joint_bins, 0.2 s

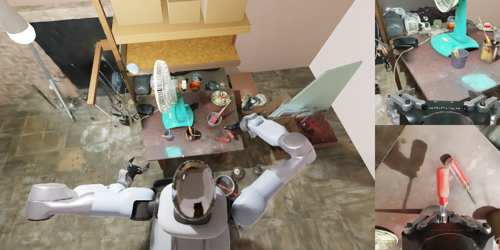R joints 52 45 -119 82 -83 13 27, 589 -228 91, 33 48 -82, -73 67 10, 11. L joints 45 24 54 -137 -67 -33 -21, 310 325 136, 81 -22 -54, -26 -96 0, 103. Camera -110 8 1353, 49 3 -87, 5 -100 -1

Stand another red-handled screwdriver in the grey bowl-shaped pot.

116 137 140 107 112 89 161 0 128 128 128 128 128 128 128 255
